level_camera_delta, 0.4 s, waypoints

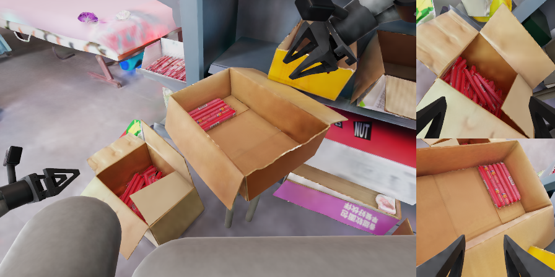R 168 198 390, -60 78 19, -14 -33 93, 39. L -386 476 317, 52 42 74, 78 -58 -21, 85. Base. Camera 864, 0 72 69, 100 0 0

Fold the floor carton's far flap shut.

R500500500500500500501 L500500500500500500502 B503517477
